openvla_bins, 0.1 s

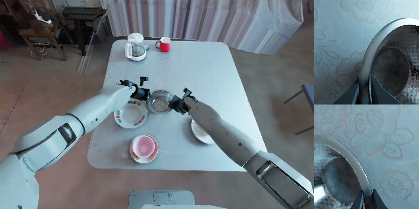R 98 5 923, -24 3 97, 81 56 18, 13. L -47 -46 955, 51 18 84, 83 14 -54, 13. Base. Head 0 60. Camera 866, 2 -50 -87

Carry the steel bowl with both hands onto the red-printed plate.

122 122 116 128 127 127 0 122 122 116 129 128 128 0 128 128 128 128 128
